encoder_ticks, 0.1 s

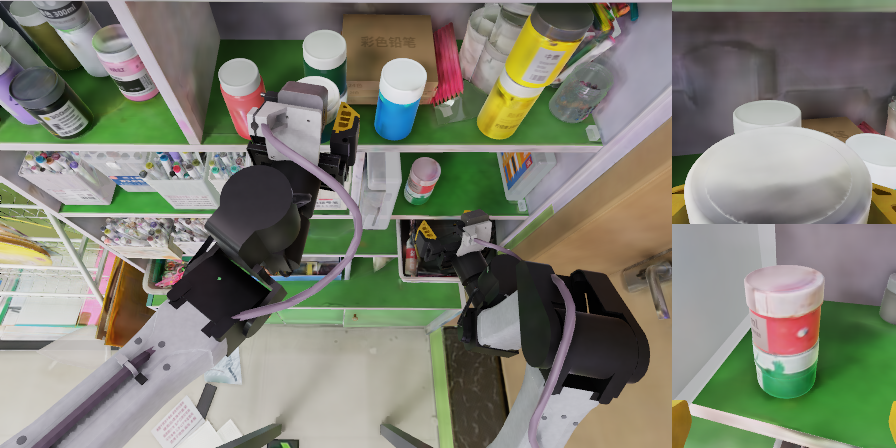R joints -9 130 35 84 -25 -5, 457 -241 358, 95 27 -16, 28 -96 0, 86. L joints -36 90 71 22 -24 0, 442 6 699, 98 -20 6, -20 -98 1, 57. Camera 134 -22 1044, 42 0 -91, 1 -100 0
1946,3524,2449,3001,1767,1995,86,1640,3067,2852,2299,1773,2051,57

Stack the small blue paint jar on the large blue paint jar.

1946,3524,2449,3001,1767,1995,85,1554,3151,2948,2289,1714,2054,16
